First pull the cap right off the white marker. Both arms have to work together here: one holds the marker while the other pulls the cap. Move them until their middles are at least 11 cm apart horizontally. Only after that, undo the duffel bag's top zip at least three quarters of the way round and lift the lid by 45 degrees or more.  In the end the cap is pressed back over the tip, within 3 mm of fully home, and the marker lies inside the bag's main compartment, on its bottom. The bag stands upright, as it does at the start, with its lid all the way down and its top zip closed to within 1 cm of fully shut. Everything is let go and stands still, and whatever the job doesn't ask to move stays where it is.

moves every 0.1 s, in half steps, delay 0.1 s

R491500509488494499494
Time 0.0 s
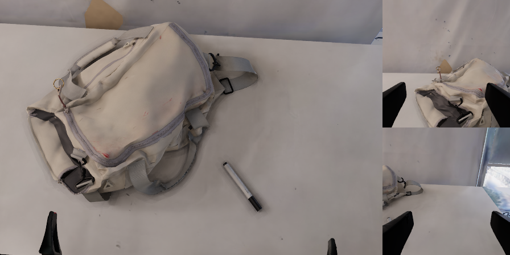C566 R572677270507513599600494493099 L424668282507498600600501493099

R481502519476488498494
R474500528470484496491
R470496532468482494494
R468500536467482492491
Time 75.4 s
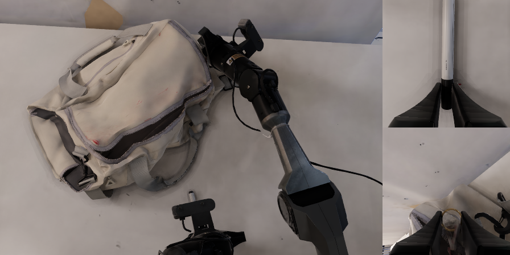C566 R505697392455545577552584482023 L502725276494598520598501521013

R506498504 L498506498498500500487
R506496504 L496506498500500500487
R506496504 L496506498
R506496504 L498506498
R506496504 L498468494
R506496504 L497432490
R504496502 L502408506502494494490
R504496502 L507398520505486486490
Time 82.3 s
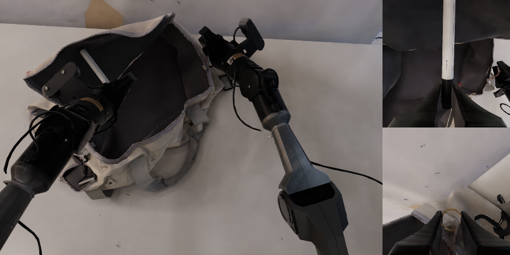C566 R506696393455544578552583482023 L458676344513573567575449542013

L581544481476498500490
L559540482480498501490
L547552489472496500490
L546566495462496498490
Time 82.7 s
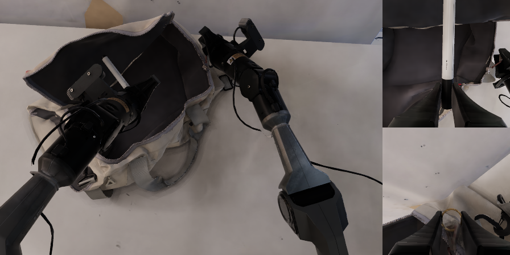C566 R506696393455544578552583482023 L468680342513579560575452547013

L536558496468498498490
L532570496462500494490
L528578500457502493490
L521592509458502497490
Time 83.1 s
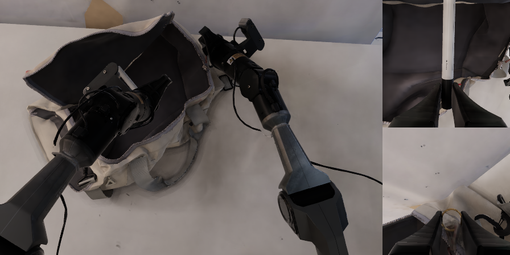C566 R506696393455544578552583482023 L475690343515589544572460556013

L511600511460502501490
L502578506472502504490
L496574506480502503490
L493578510482502505490
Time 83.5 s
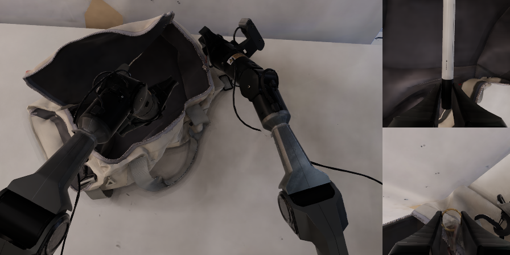C566 R506696393455544578552583482023 L476701345514594530573469562013

L487582513490500505490
L481584513496500506490
L477584512501500508490
L473588516505500508490
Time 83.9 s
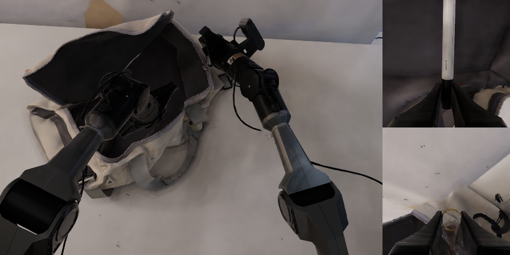C566 R506696393455544578552583482023 L474713347512595527573473562014

L475572512503500508490
L480556507502500506490
L488540499
L492528497
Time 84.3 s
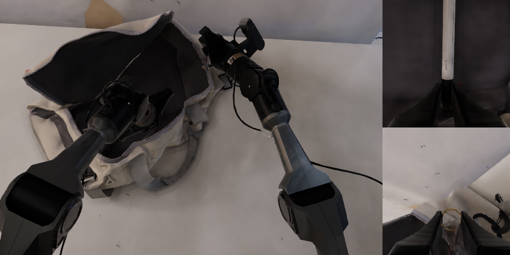C566 R506696393455544578552583482023 L471721349510595530574473561014

L494520496496500502519
L494518494496500502519
L494518494496500502514
L494518494
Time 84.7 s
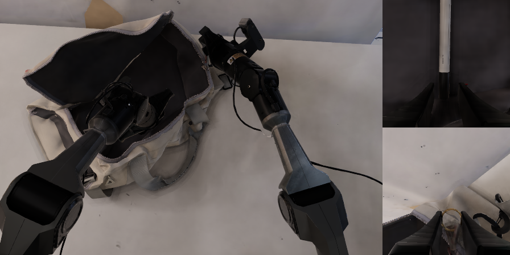C566 R506696393455544578552583482023 L471721350510595531575473561031

L494518494
L494518494
L494516494
L505486490
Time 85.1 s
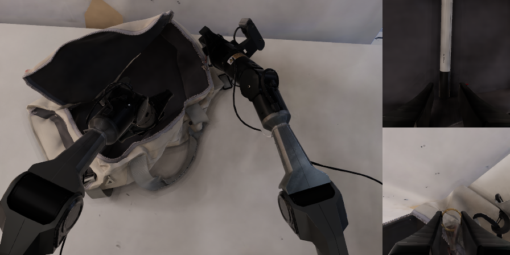C566 R506696393455544578552583482023 L471722349509595530575474561031

L515454485500500502500
L523414478506500502500
L527380476514500501500
L515368481530502500490
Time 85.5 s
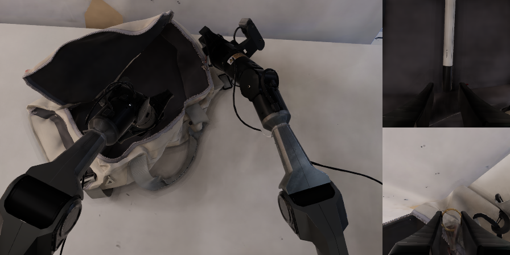C566 R506696393455544578552583482023 L472714347508595531575474561031

L497372484542502499490
L469380484536504504489
L455380487529508508493
L441376486519510513491
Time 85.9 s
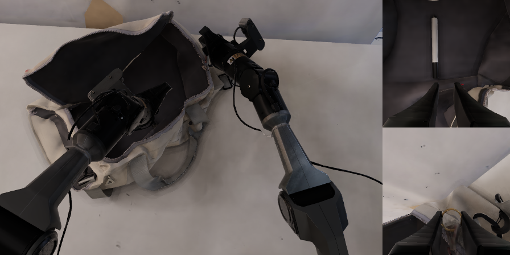C566 R506696393455544578552583482023 L469694345507587549576464553016

L429374483513512517493
L416376479509512519494
L416372479509512519500
L415378487509512517493
